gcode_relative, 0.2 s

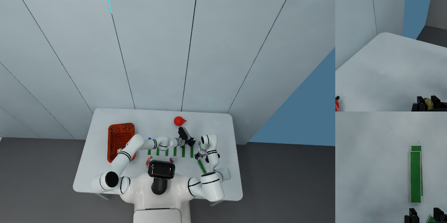R 292 -272 61, 0 0 -100, -39 92 0, 34. L 400 -222 120, 37 -65 -66, -88 -48 -1, 18. Camera -183 -34 1470, 52 0 -85, 2 -100 1

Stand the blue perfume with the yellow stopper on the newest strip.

T1 G91 G1 X0.7 Y-0.8 Z0.4 A0.0 B0.0 C0.0 S35.4
T2 G91 G1 X-0.1 Y-0.3 Z-8.6 A0.0 B0.1 C0.0 S0.0
